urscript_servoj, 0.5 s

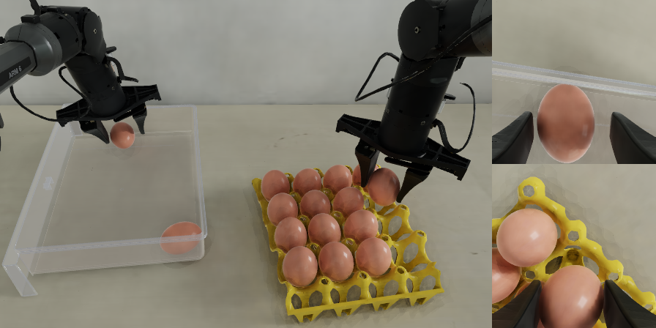R joints 13 121 -91 2 63 49, 407 -197 80, 0 1 -100, -59 -80 -1, 44. L joints -9 153 -140 -1 64 -25, 583 213 44, 30 -5 -95, 28 -95 14, 55. Camera 14 3 457, 75 -1 -66, -1 -100 1
servoj([0.2344, 2.1124, -1.5911, 0.0320, 1.1074, 0.8563]) # right
rq_move(143) # right
servoj([-0.1515, 2.6642, -2.4503, -0.0190, 1.1246, -0.4364]) # left
rq_move(112) # left

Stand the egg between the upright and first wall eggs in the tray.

servoj([0.2324, 2.1344, -1.5643, 0.0323, 1.0569, 0.8615]) # right
rq_move(104) # right
servoj([-0.1447, 2.7033, -2.4806, -0.0192, 1.1147, -0.4283]) # left
rq_move(128) # left
